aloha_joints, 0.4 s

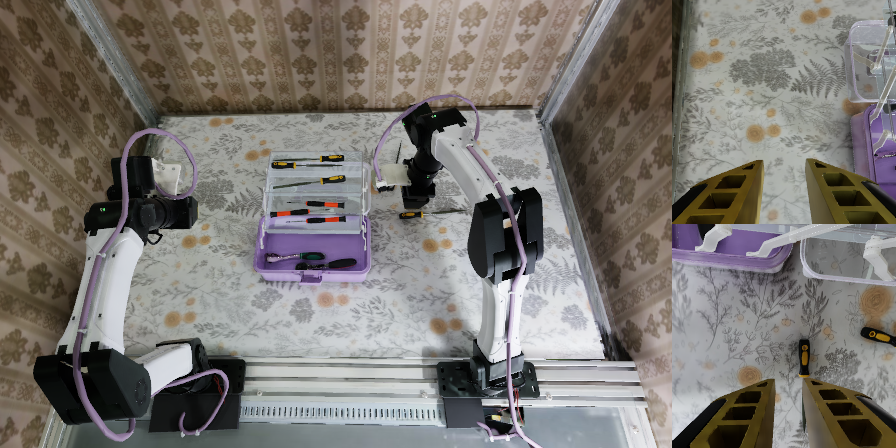R joints 15 117 105 -76 -11 -78, 372 -152 128, -3 19 -98, 100 10 -1, 17. L joints 3 67 63 -51 4 7, 300 328 209, 57 0 -82, -2 -100 -1, 25. Camera -150 -38 954, 48 5 -87, 2 -100 -5
[0.060, 1.164, 1.094, -0.893, 0.067, 0.122, 0.27, 0.270, 2.036, 1.830, -1.322, -0.200, -1.368, 0.19]

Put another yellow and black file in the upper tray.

[0.060, 1.164, 1.094, -0.893, 0.067, 0.122, 0.28, 0.207, 2.108, 1.773, -1.209, -0.176, -1.446, 0.19]
